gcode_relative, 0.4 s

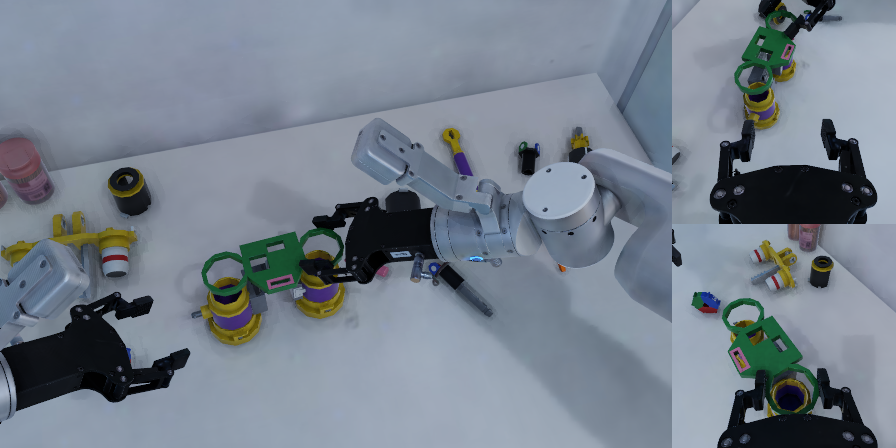R 576 -70 119, 38 78 -49, 90 -43 0, 48. L 490 105 161, 36 -77 -52, -90 -43 2, 60. Camera 205 -3 744, 53 -12 -84, -21 -98 0

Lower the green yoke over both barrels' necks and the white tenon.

T1 G91 G1 X1.7 Y3.6 Z-9.6 A-0.6 B0.2 C2.0 S4.1
T2 G91 G1 X0.0 Y0.0 Z0.0 A0.0 B0.0 C0.0 S60.7
